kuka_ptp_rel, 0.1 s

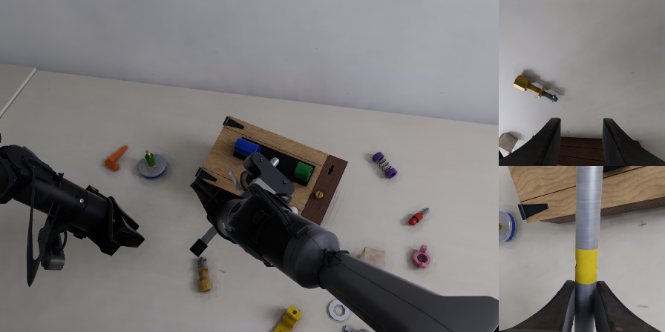R joints 52 106 -70 -17 29 92, 311 36 133, 45 32 -83, -34 -80 -49, 14. L joints 3 93 -42 -46 49 -102, 266 198 93, 12 -54 -83, 71 64 -31, 31. Camera 9 -63 697, 59 12 -80, 20 -98 0

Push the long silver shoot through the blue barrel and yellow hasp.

R: GRIP(0.0)
L: PTP_REL {A1 -1.03, A2 0.25, A3 -0.02, A4 -3.86, A5 2.21, A6 -1.55}
L: GRIP(32.3)
